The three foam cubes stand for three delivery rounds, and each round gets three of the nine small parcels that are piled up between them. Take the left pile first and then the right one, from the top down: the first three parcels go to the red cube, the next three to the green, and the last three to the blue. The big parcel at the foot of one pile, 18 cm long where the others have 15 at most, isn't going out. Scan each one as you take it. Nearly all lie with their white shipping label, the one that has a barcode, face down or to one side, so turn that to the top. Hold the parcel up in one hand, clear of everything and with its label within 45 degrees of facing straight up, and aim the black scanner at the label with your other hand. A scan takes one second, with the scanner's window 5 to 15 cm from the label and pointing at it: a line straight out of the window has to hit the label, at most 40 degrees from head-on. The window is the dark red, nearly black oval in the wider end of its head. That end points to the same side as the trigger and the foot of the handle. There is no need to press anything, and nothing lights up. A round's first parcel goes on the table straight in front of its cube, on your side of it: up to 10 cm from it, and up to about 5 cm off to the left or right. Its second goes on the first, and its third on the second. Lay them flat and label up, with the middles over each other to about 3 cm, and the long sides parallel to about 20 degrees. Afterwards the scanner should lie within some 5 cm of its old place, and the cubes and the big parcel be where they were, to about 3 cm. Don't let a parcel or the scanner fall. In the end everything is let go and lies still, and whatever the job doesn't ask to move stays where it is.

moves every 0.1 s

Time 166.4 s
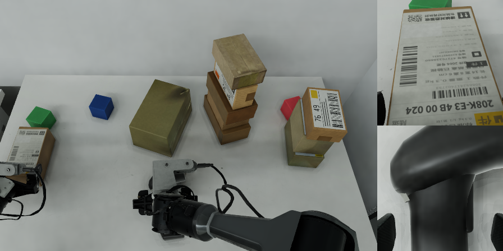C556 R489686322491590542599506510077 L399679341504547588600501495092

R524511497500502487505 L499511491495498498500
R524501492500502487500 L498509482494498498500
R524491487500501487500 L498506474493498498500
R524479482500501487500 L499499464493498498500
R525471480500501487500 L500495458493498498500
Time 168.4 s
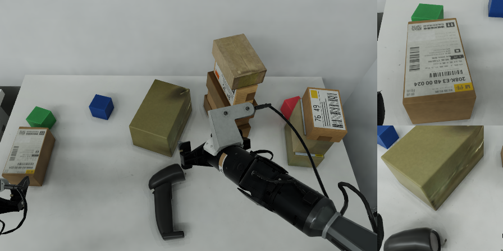C556 R511642340463563568592515537093 L400666327505547588600502493093

R522499520511496497500 L493514496494495497500
R522498522513497497500 L493513496495496498500
R523498524515497499500 L495509497496497499500
R519502520512498499500 L497505498
R520502521513498499500 L498503499
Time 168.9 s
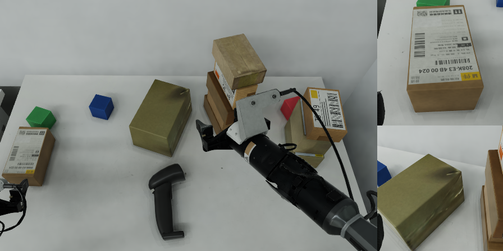C556 R520635350457544579590510543093 L398669326503551586600500496093

R522502523515499500500
R526500525519501502500
R526500524520503504500
R525503522519505506500
R522508519517505506500
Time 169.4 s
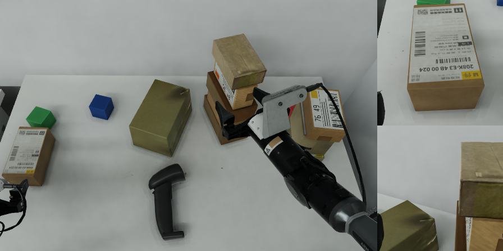C556 R530628358457514589590502543093 L398670326503551586600500496093

R515512514510504504500
R514515511508504504500
R513517509506505503500
R513518508505505503500
R512518507504504503500
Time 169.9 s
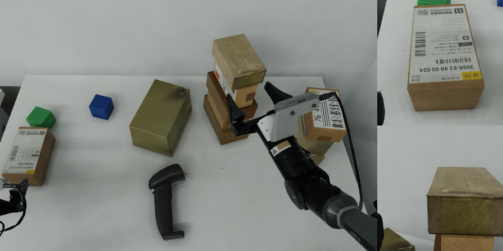C556 R535626361462497592593500538093 L398669326503551586600500497093

R509518506501503502500
R507518505501503501500
R507519504501503501500
R508520503502504501500
R508520503501503501500
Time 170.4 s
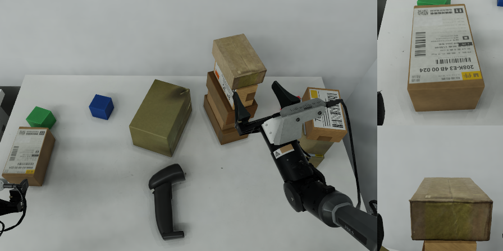C556 R539626362467486593594500533093 L398669326503551586600500496093

R505519503
R501519503497501500500
R499520504496500500500
R498521504495500500500
R497522503495499500500
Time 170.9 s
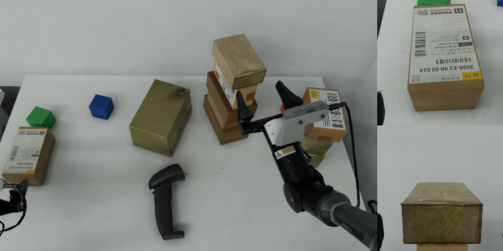C556 R541626362469483594595500531093 L398669326503551586600500496093

R497521503494499499500
R497517502495499499500
R498510501497499500500
R498507501
R498504500
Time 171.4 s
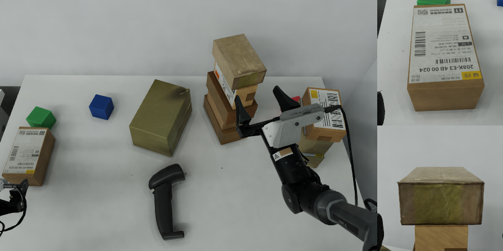C556 R541631363469487594595500531093 L398670326503551586600500496093

hold
hold
hold
R492495511 L497492512502495500500
R485491522 L494485524504491500500
R485489527 L497478533506488496500
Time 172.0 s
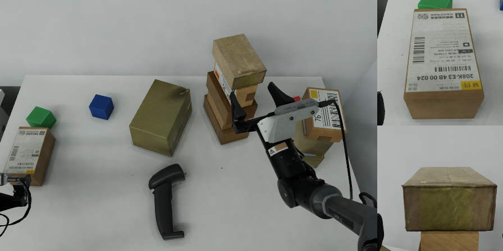C556 R537630366468488594595501533093 L398669330500551586600498501093

R489489528 L500472537507486494500
R493490524502501500500 L503471535507487493500
R496490521 L512473532506489490500
R496490518 L520473531506490488500
R497489514 L522475526505492488500
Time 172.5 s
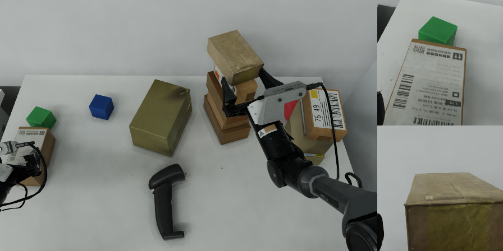C556 R534629375468488594595501533093 L404664342493549587597484517093

R498489512 L525475524503493487500
R498489511 L530475523502494486500
R498489509 L528475520502496488500
R499490505 L531474518501497488500
R501490502 L535474519500498488500
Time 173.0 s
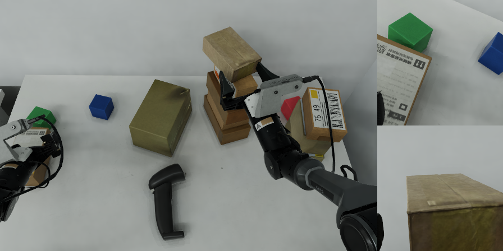C556 R533629379468489594595501532093 L414662349494554584591469527093

R501490501 L533474518500499489500
R501490501503501500460 L533471518499500490500
R501490500503501500460 L534470518498501490500
R501491500502501500460 L536468519498502490500
R501493500502500500460 L538467516496502486500
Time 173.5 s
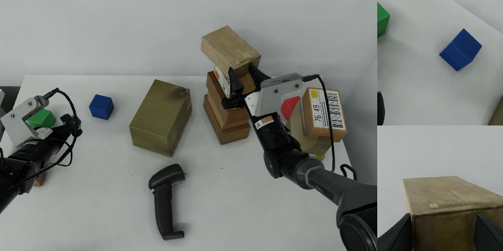C556 R533628379468488594595501532040 L429656355503562578582454534093

R501494499502500500460 L539467513494502484500
R500484498502500500469 L540469507492503483500
R499473497502499500486 L538472502492504482500
R500462497499500503500 L534473498492504482500
R501457498495500506500 L532473496493504481500
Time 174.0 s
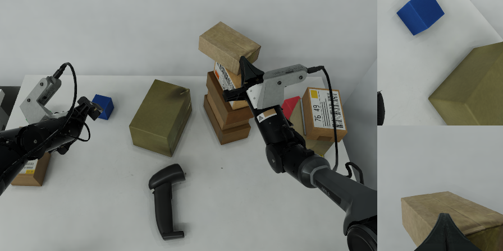C556 R533621379469486594595500532000 L444651357521571568567440542093

R500467497492500507500 L526474495496505484500
R499478497490500508500 L521475496498505487500
R498487496489500508500 L516476496499504489500
R498489496489499508500 L514476497500503490500
R498489495489499508500 L513475496500504490500
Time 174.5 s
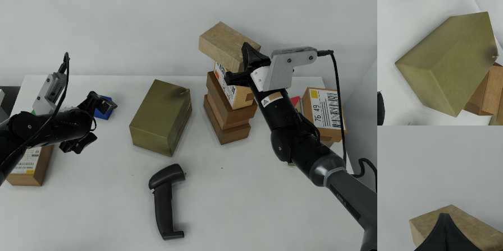C556 R532610378470496595594514530000 L456647355540570559554430546093

R497489494490499508500 L514474496501504489500
R496490493490499508500 L514473495501505489500
R496491493490499508500 L515472494500505488500
R496492493490498508500 L515471494501505488500
R496493493490498508500 L515469494501505488500
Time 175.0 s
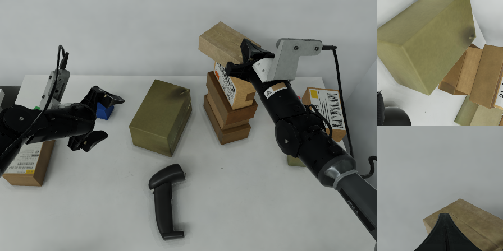C556 R531606376469506595592528528000 L462642354554564555543423547093

R496493493490499508500 L515468493502506488500
R496494493491499507500 L515468493502506487500
R496495494491499508500 L515466492503507487500
R495496494491498508500 L515464491503507486500
R495496495491498507500 L516462490503507486500
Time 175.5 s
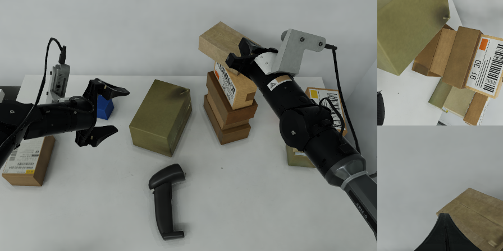C556 R529604374467515593587542524000 L467635354566554553532417546093

R494496495491498508500 L516462490503508486500
R493497495491498509500 L515460489504508486500
R493498495491498509500 L514459489505508486500
R492498495491498509500 L514457488506509486500
R492499495491498509500 L515456487506509485500
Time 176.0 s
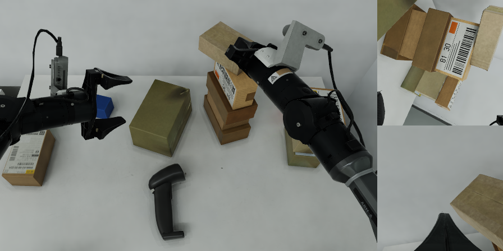C556 R527602372463521590581555521000 L471626354575541551519412543093

R492499495491497509500 L514455486507509485500
R492499496491497509500 L512454485507509485500
R491499497491497509500 L511453485508510485500
R492500498491497509500 L511452484508510485500
R489502497488496511500 L512448482509511483500
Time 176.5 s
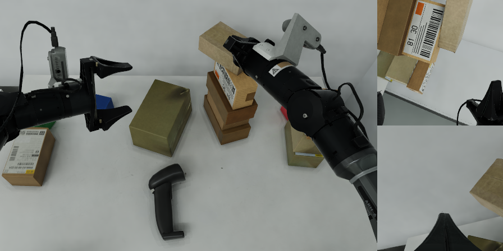C556 R523599369456524587574565519000 L474617354582528550508408538093

R485504495484495515500 L512444480509511482500
R482507494482493516500 L510453481508510486500
R481510493480492517500 L507464482507508491500
R479512491480491517500 L505473483506507494500
R479514490479490517500 L505476483505507495500
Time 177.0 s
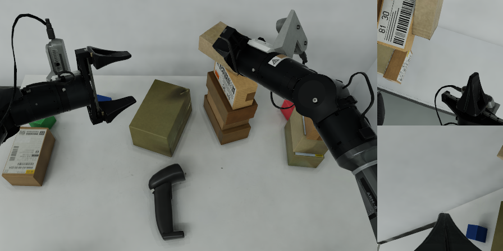C556 R515597365442530575555583509000 L476609353586516548498406534093

R479515489480489516500 L505476483505507495500
R479516488480488516500 L505477483505507495500
R483517489482489514500 L504479484504506496500
R486516490485491511500 L503484487503505498500
R488515491486492510500 L503489490502503499500
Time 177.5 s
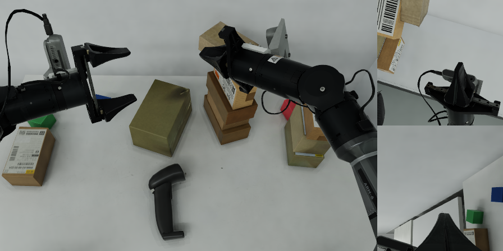C556 R509599361429531564539592498000 L477604351589511544496405531093

R489517490486492509500 L502495495
R488519489484490512500
R488520488483490513500
R488518488484490513500
R490515489488491509500
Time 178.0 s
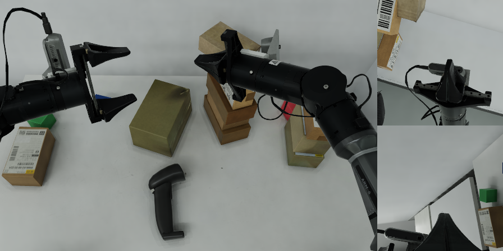C556 R507601359422528555525596487000 L477602349590510543496405530093

R490512488488490511500
R490510487486489515500
R489509486486489515500
R490506486486489517500
R491502487486489518500
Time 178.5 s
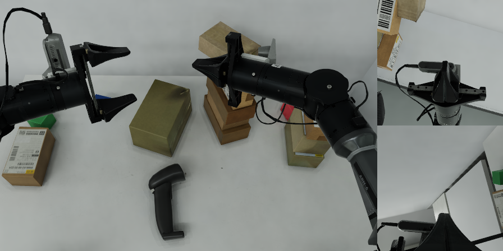C556 R506602358416522549512597477000 L477602349590510543496405530093

R492502488489490515500
R492503488492491511500
R492503488494491507500
R492503487495491506500
R492503487495491505500
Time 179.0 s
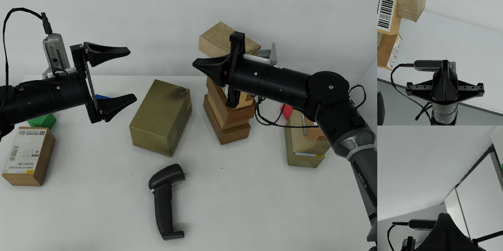C556 R506602358414518548506596474000 L477602349590510543496405530093

R492503487495491505500
R492502488495492505500
R494502489497493503500
R495501492498495502500
R497500494499497501500
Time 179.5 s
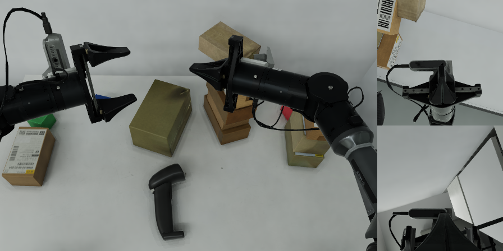C556 R505603356411517542503595470000 L477602349590510543496405530093

R498500497
hold
hold
hold
R502501501504499497500
R504503503508498494500
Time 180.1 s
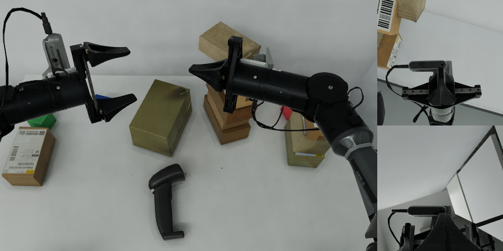C556 R504603355410517541504596471000 L477602349590510543496405530093

R507506506513498491500
R509507508516498488500
R510508508519497486500
R511507508520497485500
R511507506521497484500
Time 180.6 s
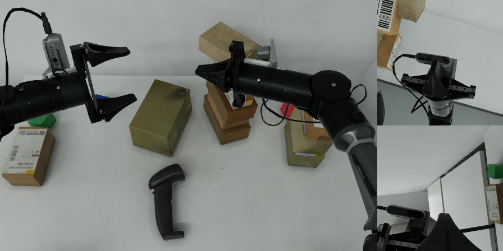C556 R507607358411521541518598489000 L477603349589510543496405530093

R512506505521497484500
R512506503520498484500
R513505502520498484500
R513505499520499484500
R513504496520499484500
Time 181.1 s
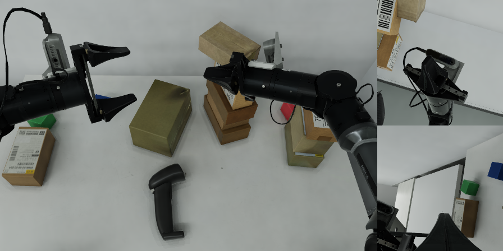C556 R512611359414528543538591518000 L477603349589510543496405530093

R514502495521500484500
R515501497521501483500
R518501502521501483540
R520502506521501483540
R522504512520501483540
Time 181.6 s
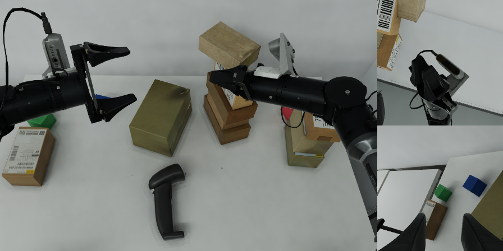C556 R516612357418532547552575540030 L477603349589510543496405530093

R524505516520501483540
R526505520520500483540
R527506523520500483535
R529508526519500482518
R530508528519499482506
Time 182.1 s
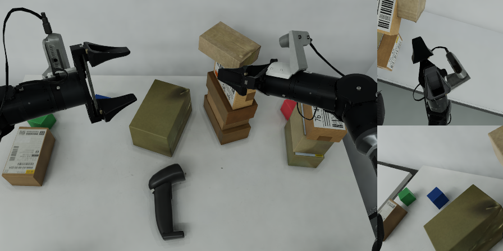C556 R527615365424535555565547560093 L477603349589510543496405530093

R532509529519499482500
R532509528518498482500
R523506519513499487500
R521504516511499489500
R519503514510499489500
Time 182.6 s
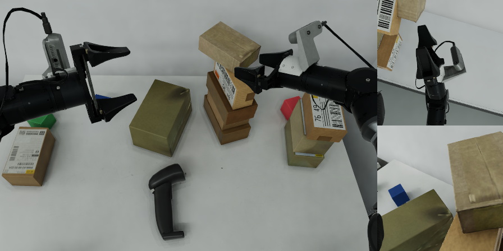C556 R537620374429538560569522568093 L477603349589510543496405530093

R519502514510499490500
R517501511509499491500
R514500509507499492500
R512499507506499494500
R510499506506500495500
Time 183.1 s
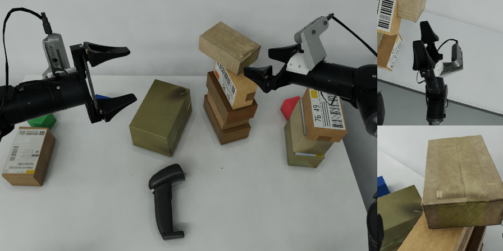C556 R542622378431538562569509572093 L477603349589510543496405530093

R509499505505500495500
R509498506505500495500
R509497506505500496500
R509497505504500496500
R506496503503500497500
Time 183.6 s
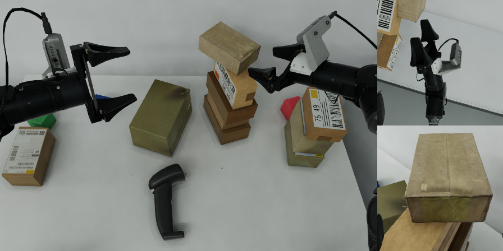C556 R545623380432539563569503573093 L477603349589510543496405530093

R503495502
R502495501
R502495500
R502495500
R502496500
R502496500
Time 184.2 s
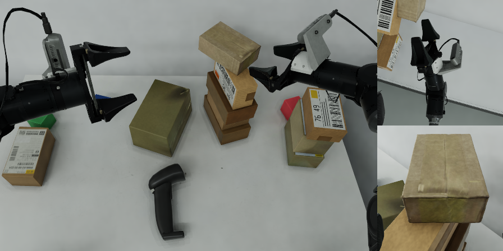C556 R546623380433539563569501573093 L477603349589510543496405530093

R501497500
R500497500
R500497499
R500498499
R500498500
R500498500
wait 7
R496501504500501501500
R492502507
R489503509
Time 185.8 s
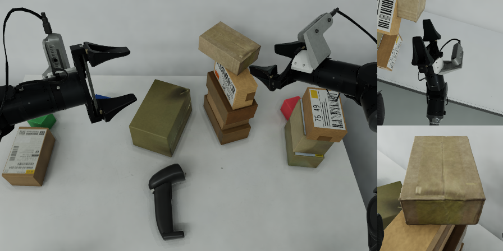C556 R546622381433539564569500572093 L477603350589510544496405530093

R490504509501501501500
R492507509
R493510509
R494511509
R493512510
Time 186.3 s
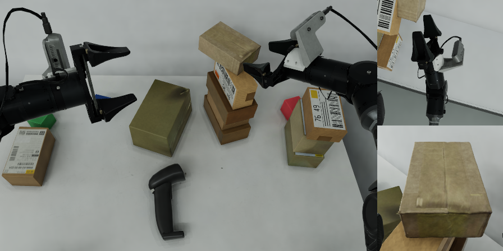C556 R543622383434538565570500572093 L477603350589510544496405530093

R493511510
R494508508
R495506505
R496505503
R497504503
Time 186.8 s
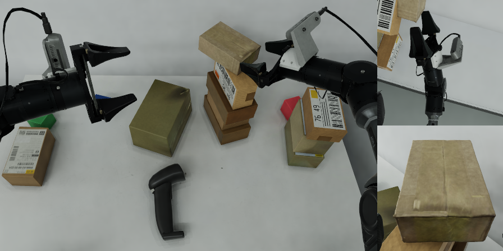C556 R541624385434538565570500572093 L477603350589510544496405530093

R497504503
R497504503
R498504502
R499503501
hold
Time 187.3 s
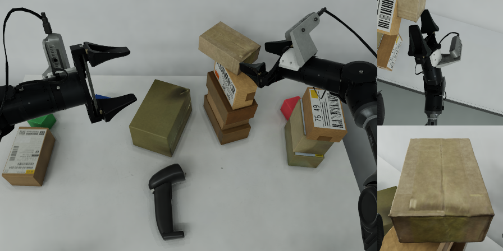C556 R541625386434538565570500571093 L477603350589510544496405530093

hold
hold
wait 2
R494504505499500500500 L504506497499501504500
R488507511 L509512495498501508500
R485508515 L514518493496501515500
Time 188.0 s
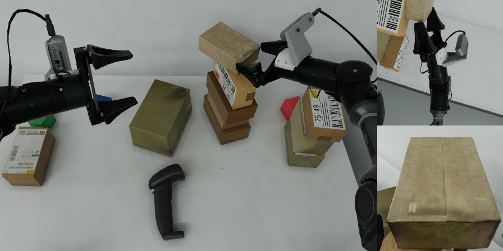C556 R540626387434538564570500572093 L478605349589514543499405531093

R484506515 L517520491496501519500
R487504513 L515517491499499521500
R489501512 L512514493502497522500
R492500510 L509514496504496523500
R494498508 L507514499505495524500
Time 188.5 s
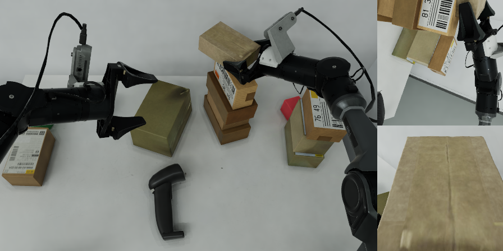C556 R533630392433539563569501572093 L485616344581544539530412537093

R496497504 L508518500506495523500
R499495502 L508520501507496523500
R500494501501500500460 L509523500508497523500
R501493500501500500460 L510525501509498523500
R501493499501500500460 L512528501510500522485
